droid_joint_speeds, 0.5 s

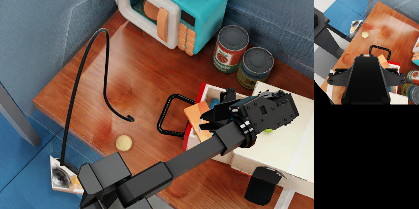R joints -19 12 -4 28 106 -142, 295 -28 235, -23 56 -80, 84 53 13, 8. Camera 28 -131 915, 32 26 -91, 63 -77 0

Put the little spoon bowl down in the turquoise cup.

[-0.10, 0.26, -0.21, 0.00, 0.06, -0.06, 0.97]
